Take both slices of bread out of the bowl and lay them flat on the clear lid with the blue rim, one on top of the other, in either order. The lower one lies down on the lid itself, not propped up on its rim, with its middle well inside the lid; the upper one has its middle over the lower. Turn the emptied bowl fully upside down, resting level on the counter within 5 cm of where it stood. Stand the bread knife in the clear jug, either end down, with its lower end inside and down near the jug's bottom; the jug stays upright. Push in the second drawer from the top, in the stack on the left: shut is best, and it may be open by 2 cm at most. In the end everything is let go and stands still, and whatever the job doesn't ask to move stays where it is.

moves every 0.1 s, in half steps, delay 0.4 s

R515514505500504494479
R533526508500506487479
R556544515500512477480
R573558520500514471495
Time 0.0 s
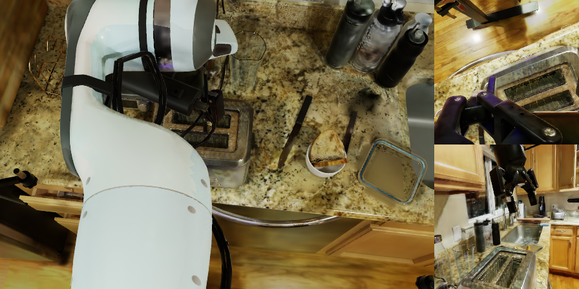C566 R484671336499597475413512549088e485596234

R581566522501516467500
R583568522499518466500
R583566522501518467500
R583564522501516467500
R583562522501516467500
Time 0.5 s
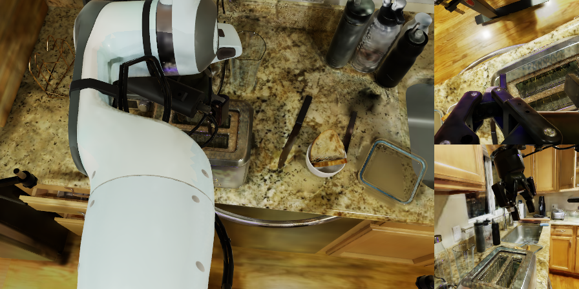C566 R491677338507597475417520552067e485596237

R583560522503518470500
R582560524502518471500
R582558524504518474500
R585558523502520478500
R587558524504520480500
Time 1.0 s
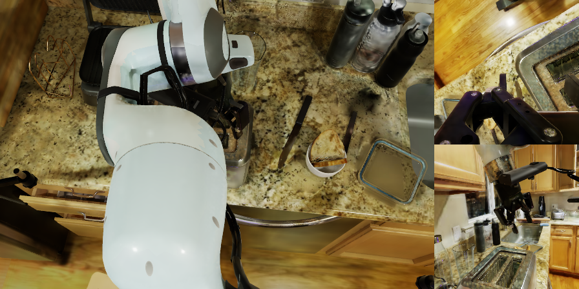C566 R504688341521594473427534559067e487597243

R589556524505522485500
R590552527504522487500
R592550529505522489500
R593548532507522492500
R592548534506524495500
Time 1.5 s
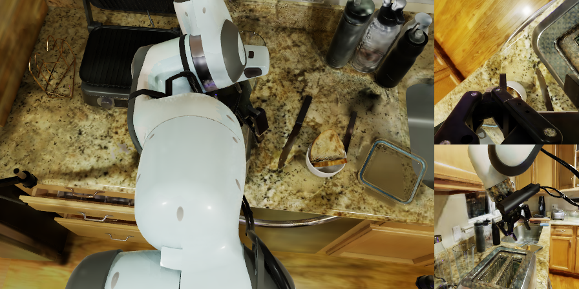C566 R519700345532590470441544568067e491599252

R594548534507524498500
R571532529505518497500
R571532529506518500500
R573534530508520502500
R581538530509524505500
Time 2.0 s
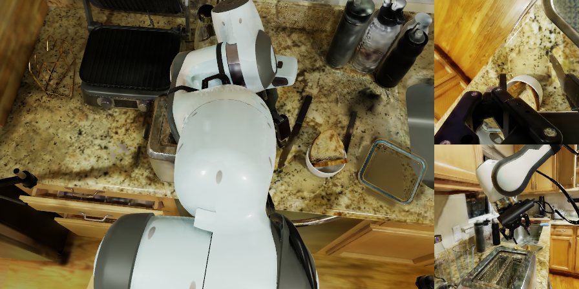C566 R534711347530589467453544576067e496603260

R564530525507520504500
R563536527506522508500
R562540529507524511500
R569544533511528514500
R556534529510522509500
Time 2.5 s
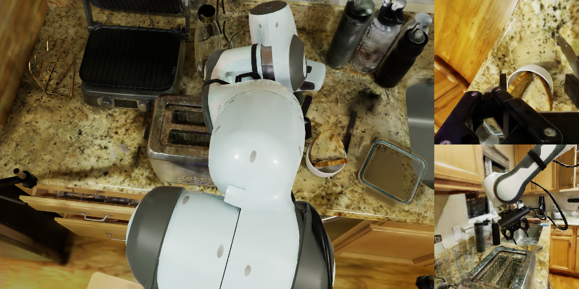C566 R546717350526590466460542582067e502606266

R562536531509522511500
R562538531509522511500
R563538533509522511500
R555532531507518511500
R546530536506516508500
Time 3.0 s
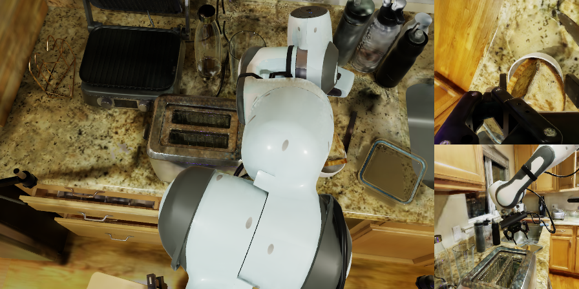C566 R559725352518592466471538588067e509612273

R534524541506512508500
R527518541506510508500
R522514538504508507500
R517508528503506505500
R512504524503504505500
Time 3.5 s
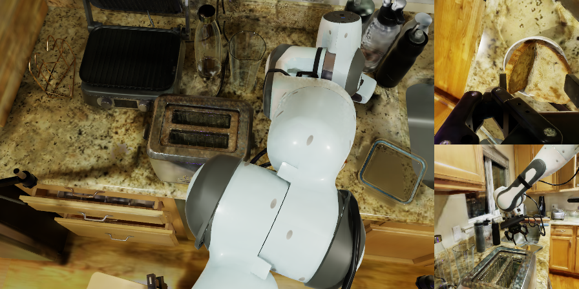C566 R569731355510594468479534592067e516618278

R507502525501504504500
R503500524501504504500
R503500526501504504500
R500502527
R497502524
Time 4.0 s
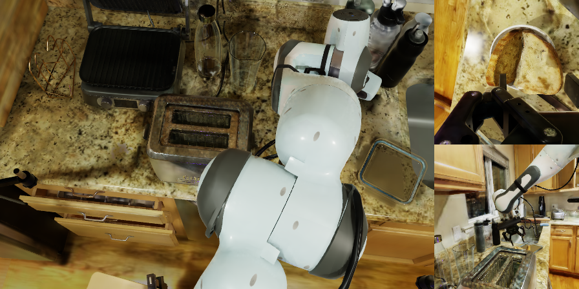C566 R573734360508595469481532593067e519623282

R496500520
R494498515
R495496511
R493494508
R493494508
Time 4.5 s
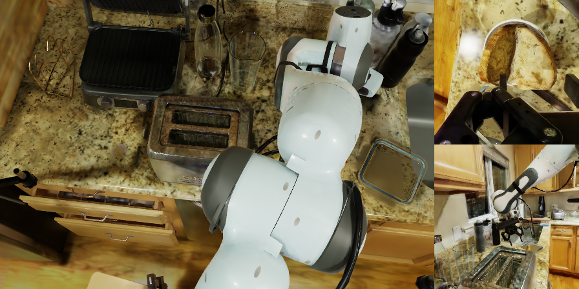C566 R574735363508595470482531593067e520626283

R496496507
R496498505
hold
hold
hold
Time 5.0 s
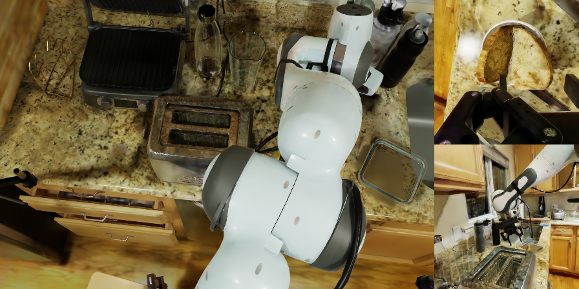C566 R574734364507595470483531593067e520627284

hold
hold
hold
R510504503500506500500
R519508508500512500500
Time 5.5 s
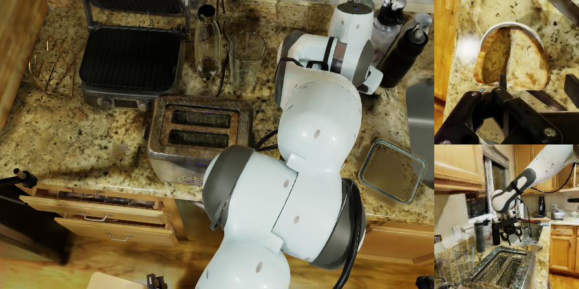C566 R573734365506595470483531594067e520628285

R520526502500512500500
R521546494500510500500
R515564486500508500500
R511572483501506498500
R510566482503506497500
R508558481503506497500
R506542481503506497500
R505528483503504497500
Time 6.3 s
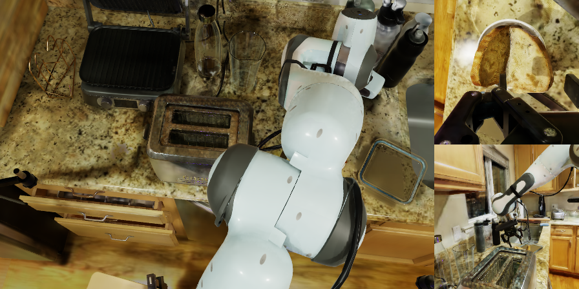C566 R575740364504595468485532594067e522631286

R505508485503504497495
R505492485503504497495
R505482485503504497487
R505474483503504497492
R504468478503504497483
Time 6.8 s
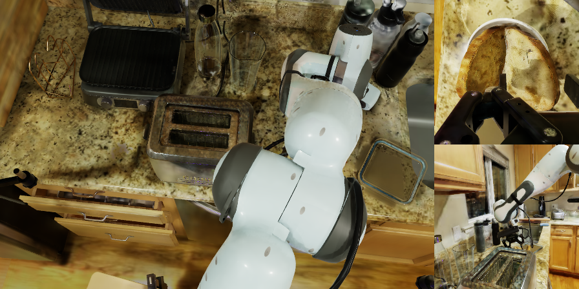C566 R576749363503595468485532594067e523634288

R504466474503504497490
R501470469501504498480
R498474464501502498489
R498480464501502498479
R496484465501502498487
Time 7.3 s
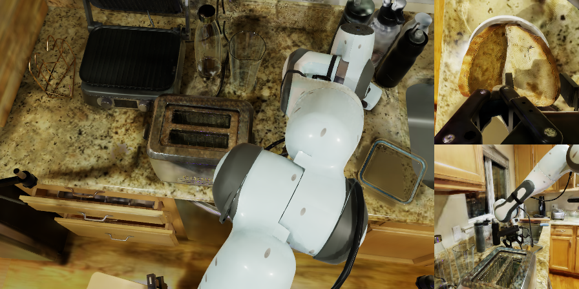C566 R577747363504595469486531594050e523633287

R497488468501502498467
R496492472501502498473
R495498476500502500477
R496502480500502500479
R495504482500500500481
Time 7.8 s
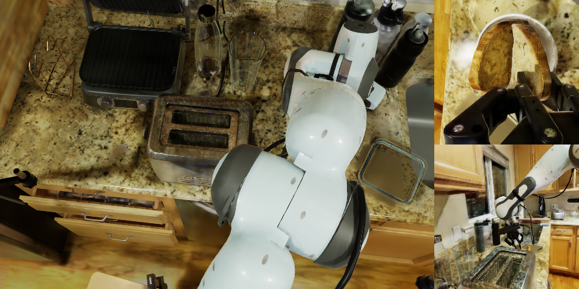C566 R577744361504595469487531594026e523630286

R496506486502500499482
R495506490501500498483
R495506490500500500483
R495506494
R499506498
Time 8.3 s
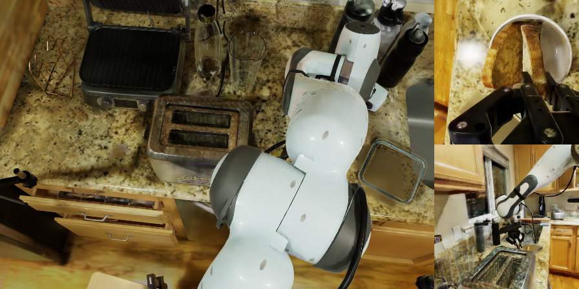C566 R577743359504595469487531594017e522628284

R500506500
R500506500
R500498500
R500492500
R500476500
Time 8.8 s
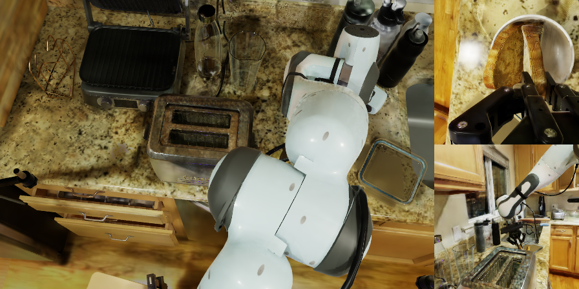C566 R577743358504595470487530594017e522627283

R500462500
R500452500
R501446502
R503424503
R503408503
R505404504
R507406506
R507428506
R506452508
R506470508
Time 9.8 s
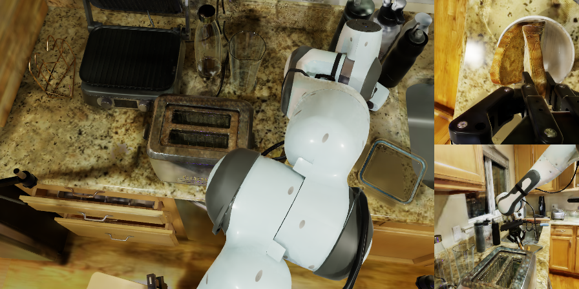C566 R576737357504595469487531594017e521625281

R505478510
R505480510
R507480511
R505484510
R504490507
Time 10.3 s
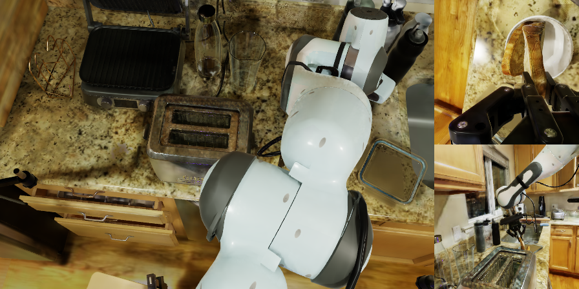C566 R576729357505595469488531594016e519621279

R501498504
R499504504
R499506502
R501506502
R502506501
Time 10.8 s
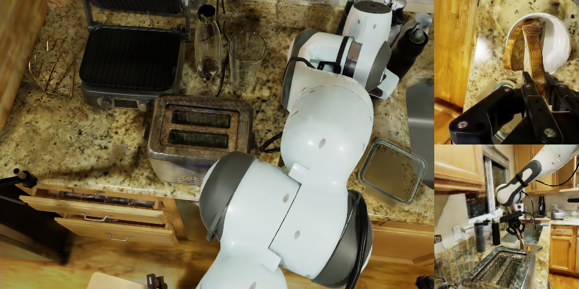C566 R577726358505595469488531594016e519621279

R502506501
R504504501
hold
hold
hold
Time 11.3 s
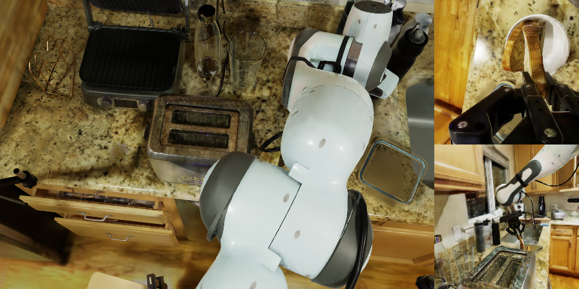C566 R576726358504595469487531594016e519621279

hold
hold
hold
hold
R517490511499492498490
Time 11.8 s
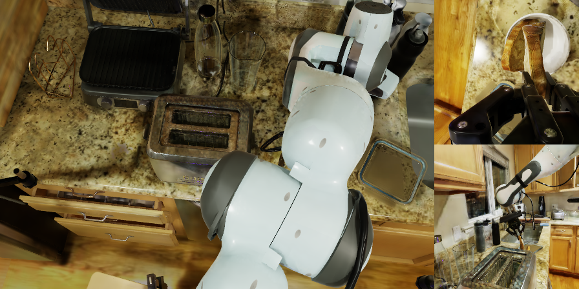C566 R577727358504595469487531594016e520622280

R535478523497486495490
R557466533496476493490
R574460540493470489490
R585458544492468485490
R567472534491476487490
R575482528488472484490
R586488521482466482490
R573492515482472482490
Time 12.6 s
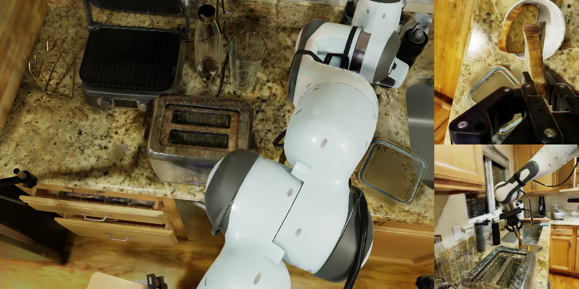C566 R583722362507595471477530593016e521625282

R575508501477472481490
R577524487469472478490
R562522487474476482490
R563532479470476481490
R566536474469476478490
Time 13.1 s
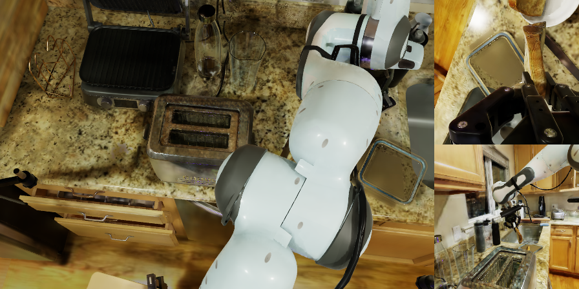C566 R595719366517593468463536585016e524633286

R558526473471478479490
R561532470469476478490
R567534470467472478490
R561526476473476479490
R566532476471474479490
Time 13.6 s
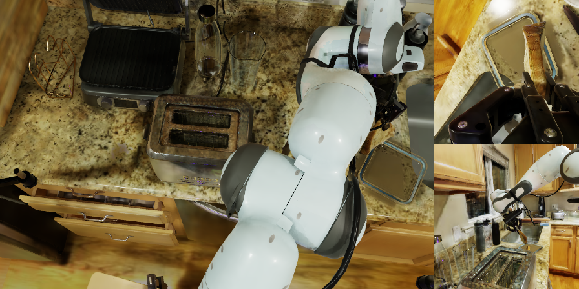C566 R606727362529586457454552573016e526641291

R566532476471472479490
R561526478473474479490
R553528484477476481490
R543526488480480482490
R538522492482482484490
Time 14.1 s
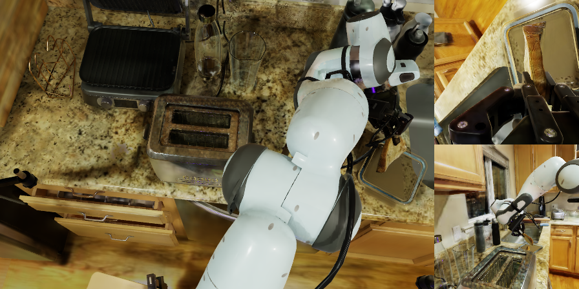C566 R615735355541575448451567556016e527647294

R531516493486484485490
R526506497489486488490
R520504504493488489490
R517502505495490490490
R514502508495490490490
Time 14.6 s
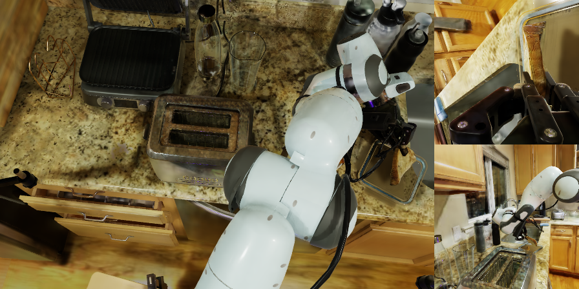C566 R623743351551565444450576542016e527653296

R514506508495490490490
R514508508497492491490
R514504508497492491490
R514498508497492489490
R514492510497492489490
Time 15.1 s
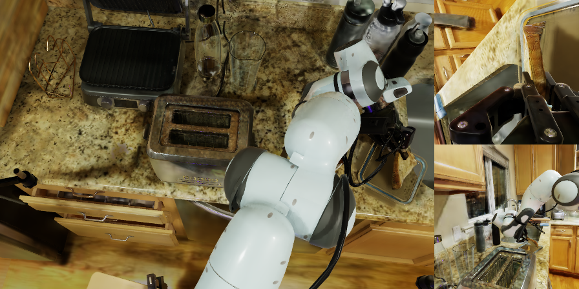C566 R624746350553563443450577539016e528655296

R514490510499492489490
R514490510499494489490
R514490510499494489490
R510492507498496491490
R505496506500498494490
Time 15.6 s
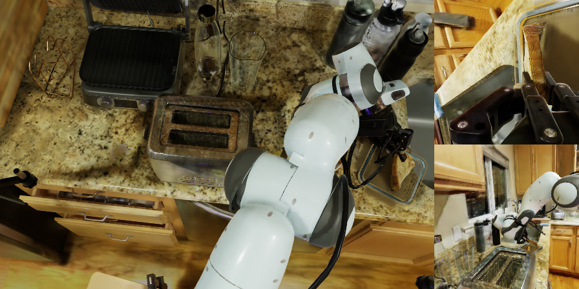C566 R624748350553563443449577538016e528657297

hold
hold
hold
hold
hold
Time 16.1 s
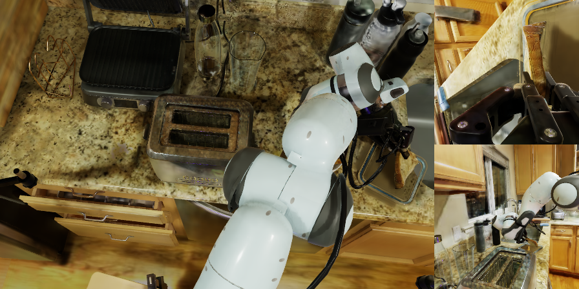C566 R626747351557560444451580536016e527657297

hold
hold
R500500500500500500514
R500500500500500500511
R500500500500500500511
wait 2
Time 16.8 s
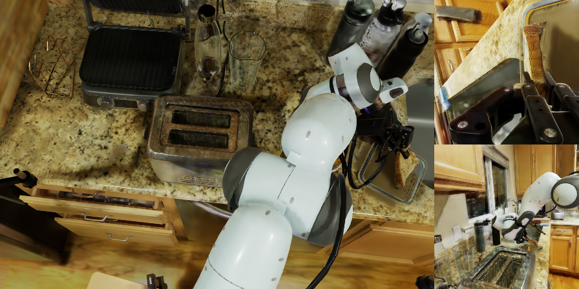C566 R626747351558560444452580536016e527657297

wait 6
R498520499500500500509
R498538501500500500509
R493552504500500500516
R489556509500500500508
R477540520500500500507
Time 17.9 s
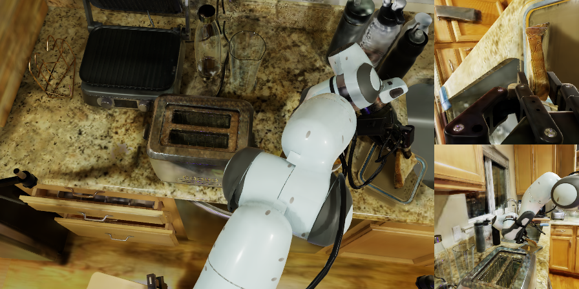C566 R626747351558560444452580536027e527657297

R466520532
R457502539
R451490540
R454468530
R460452524
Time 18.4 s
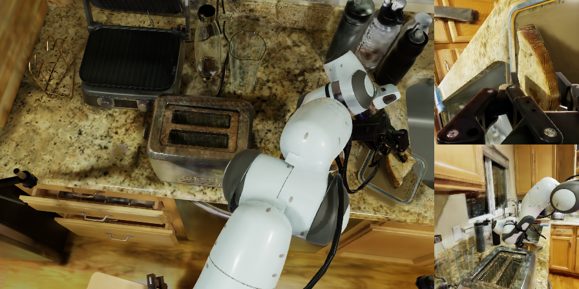C566 R624755351558559444452580536043e527661298

R458446508510510509500
R452442498519516514500
R442448485529522521500
R431458471538526528500
R425468463543528531500
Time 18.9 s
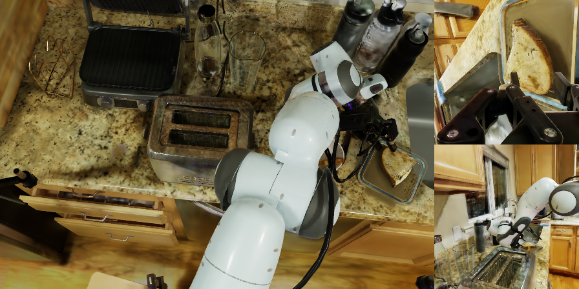C566 R618751359560559445453581535043e524661300

R423474458545528532500
R419476457545528532500
R414476458545528530500
R412478459547528531500
R412478459547528531500
